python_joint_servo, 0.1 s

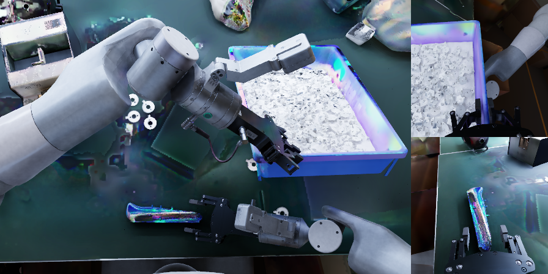R joints 2 58 -68 -99 21 -26 17, 177 -35 27, 18 93 -32, 98 -19 0, 50. L joints -49 14 60 -94 -74 66 -23, 262 -180 260, -38 -78 -49, -79 -1 62, 10. Camera 152 2 899, 21 -7 -97, -3 -100 6
right.servo_j([0.029, 1.009, -1.193, -1.733, 0.361, -0.446, 0.301])
right.gripper.move(0.050)
left.servo_j([-0.862, 0.253, 1.048, -1.649, -1.289, 1.150, -0.400])
left.gripper.move(0.010)

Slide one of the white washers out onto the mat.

right.servo_j([-0.046, 1.142, -1.184, -1.773, 0.390, -0.530, 0.211])
left.gripper.move(0.000)
